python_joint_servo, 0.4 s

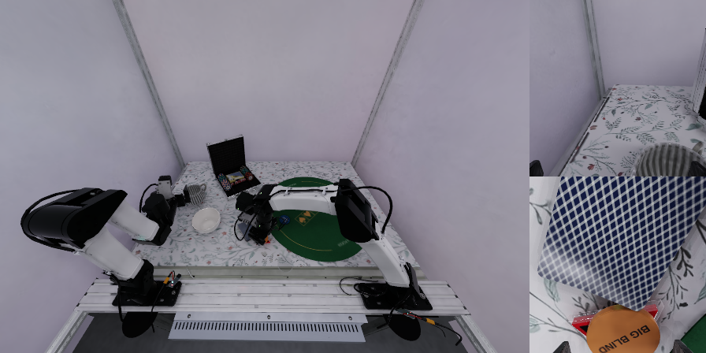R joints 66 133 111 -64 0 6, 194 23 28, 3 5 -100, 86 -51 0, 67. L joints -6 91 11 77 -19 5, 362 423 140, 97 24 -3, 24 -97 -9, 95. Camera -162 2 651, 77 2 -64, 1 -100 -1
right.servo_j([1.146, 2.329, 1.939, -1.115, 0.002, 0.111])
right.gripper.move(0.067)
left.servo_j([-0.100, 1.585, 0.193, 1.352, -0.339, 0.081])
left.gripper.move(0.095)

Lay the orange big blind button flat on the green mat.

right.servo_j([1.145, 2.328, 1.912, -1.075, -0.002, 0.101])
right.gripper.move(0.068)
